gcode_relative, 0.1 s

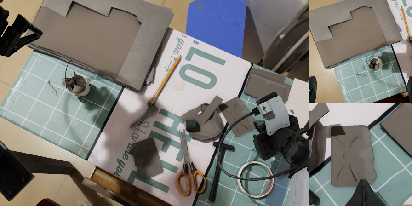R 504 -109 52, 18 51 -84, 94 -33 0, 0. L 275 348 317, 48 -1 -87, -1 -100 1, 98. Camera 239 -16 826, 17 16 -97, 69 -73 0

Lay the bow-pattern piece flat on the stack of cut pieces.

T1 G91 G1 X0.0 Y0.0 Z0.0 A0.0 B0.0 C0.0 S0.3
